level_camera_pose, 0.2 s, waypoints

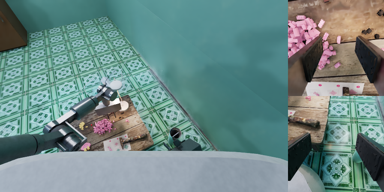R 147 825 267, -37 68 64, 86 0 50, 59. L -247 918 488, -1 100 -1, 94 1 33, 42. Base. Camera 984, -1 80 60, 100 1 0
R537706317463568564586500550059 L438729372499600499594501533042 B500500500

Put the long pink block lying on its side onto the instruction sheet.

R537706317463568564586500550057 L439730372500600499595501533042
